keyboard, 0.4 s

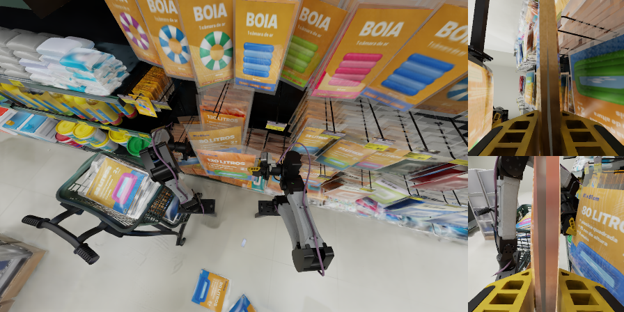R 66 617 239, -99 7 15, 15 6 99, 16. L -197 734 382, 87 48 8, -15 11 98, 13. Camera 1731, -1 90 43, 100 1 0

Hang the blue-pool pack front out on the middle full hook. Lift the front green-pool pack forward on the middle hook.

R> x15 L> d5 r1 w27 k2 l1 x13
